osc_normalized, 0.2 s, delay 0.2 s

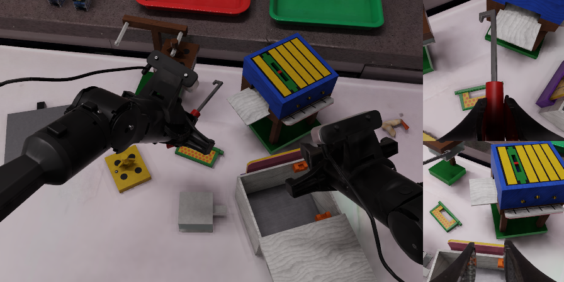R 325 -99 222, 71 42 -57, 50 -87 -1, 23. L 368 95 188, 55 -31 -78, -49 -87 1, 14. Camera 2 15 752, 51 6 -86, 11 -99 0

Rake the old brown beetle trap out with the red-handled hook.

[0.000, 0.000, 0.000, 0.000, 0.000, 0.000, 0.53, 0.004, -0.045, -0.054, 0.143, -0.037, -0.163, 1.00]
